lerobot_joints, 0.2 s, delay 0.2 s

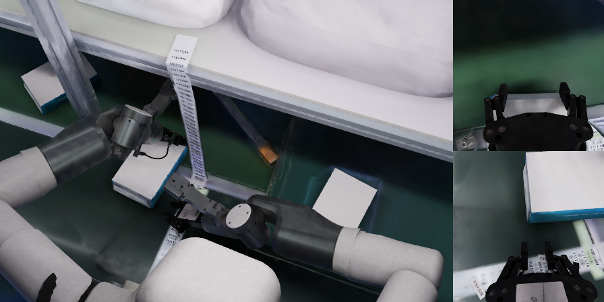R joints 72 13 -107 -99 76 23 -10, 294 216 43, 9 76 -65, 99 -14 -3, 23. L joints -49 65 65 -102 -107 45 38, 476 304 37, 47 -6 -88, -10 -100 1, 70. Camera -62 -63 1279, 40 16 -90, 38 -93 0
{"right_j1.pos": 71.8, "right_j2.pos": 13.1, "right_j3.pos": -106.8, "right_j4.pos": -98.6, "right_j5.pos": 76.1, "right_j6.pos": 22.5, "right_j7.pos": -9.6, "right_grip.pos": 33, "left_j1.pos": -49.2, "left_j2.pos": 65.3, "left_j3.pos": 64.7, "left_j4.pos": -101.7, "left_j5.pos": -107.0, "left_j6.pos": 44.5, "left_j7.pos": 38.5, "left_grip.pos": 100}

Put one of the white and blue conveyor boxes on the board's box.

{"right_j1.pos": 71.7, "right_j2.pos": 9.2, "right_j3.pos": -107.8, "right_j4.pos": -98.9, "right_j5.pos": 74.8, "right_j6.pos": 23.9, "right_j7.pos": -12.6, "right_grip.pos": 34, "left_j1.pos": -46.9, "left_j2.pos": 70.2, "left_j3.pos": 64.8, "left_j4.pos": -107.4, "left_j5.pos": -107.9, "left_j6.pos": 42.2, "left_j7.pos": 38.9, "left_grip.pos": 100}
